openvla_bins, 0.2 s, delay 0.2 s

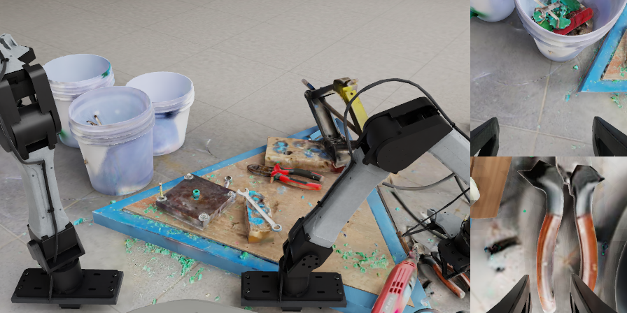R 464 245 1127, -8 72 69, 91 -23 34, 31. L -467 -118 1146, 25 42 87, 90 23 -37, 73. Camera 835, 0 -83 -56

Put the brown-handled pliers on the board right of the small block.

128 131 130 128 128 128 78 128 128 128 128 128 128 192
